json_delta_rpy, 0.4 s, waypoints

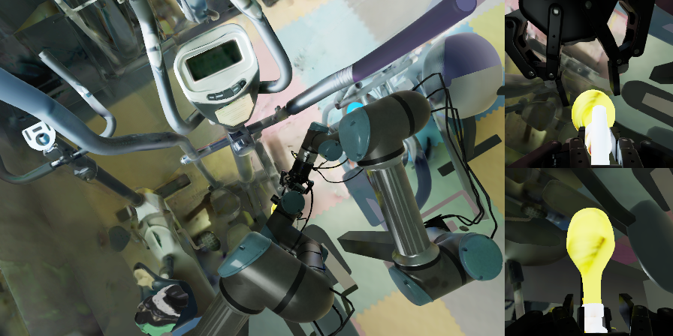R 395 -131 705, -52 70 -50, -80 -60 1, 57. L 363 -84 714, -1 0 -100, -91 -42 1, 32. Camera 359 74 2074, 16 -10 -98, -52 -85 0

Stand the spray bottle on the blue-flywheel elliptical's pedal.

{"right": {"position": {"x": -16.4, "y": 27.7, "z": -20.2}, "grip": 0.66}, "left": {"position": {"x": 0.0, "y": 0.9, "z": 0.0}, "rotation": {"roll": 0.1, "pitch": 0.0, "yaw": -0.1}, "grip": 0.00}}
